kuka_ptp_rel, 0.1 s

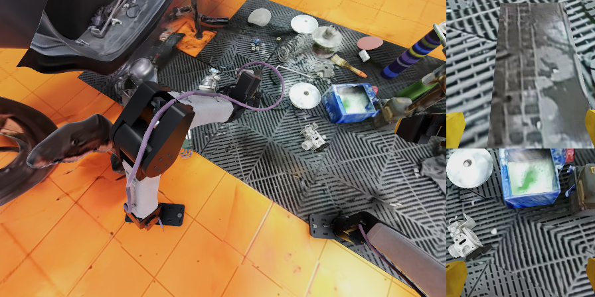R joints -28 65 64 -56 -18 -25, 269 -398 234, 60 3 -80, 3 -100 -1, 93. L joints -36 127 80 4 -19 -20, 483 26 48, 75 -14 -65, -15 -99 3, 93. Camera 75 63 574, 30 5 -95, 7 -100 -3

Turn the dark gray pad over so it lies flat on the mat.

R: GRIP(93.7)
L: PTP_REL {A1 -0.04, A2 1.12, A3 0.05, A4 2.08, A5 -0.27, A6 0.25}
L: GRIP(93.9)
